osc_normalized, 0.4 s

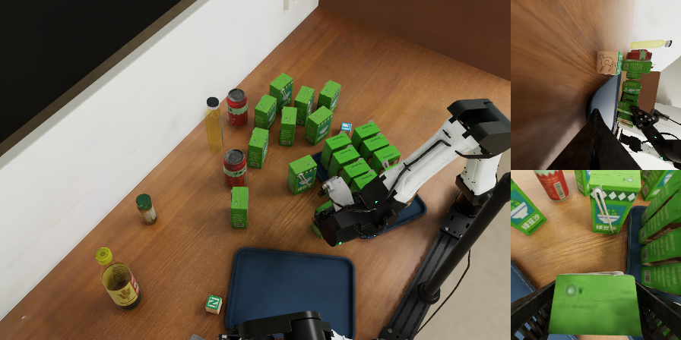R 274 -11 75, 61 -25 -75, -37 -93 0, 84. L 300 339 19, 46 -76 -46, 23 -40 89, 0. Camera 78 580 1101, 33 -47 -82, -82 -58 0

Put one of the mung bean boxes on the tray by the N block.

[0.004, -0.004, -0.003, 0.000, 0.000, 0.000, -0.70, -0.003, 0.003, -0.006, 0.000, 0.000, 0.000, 1.00]
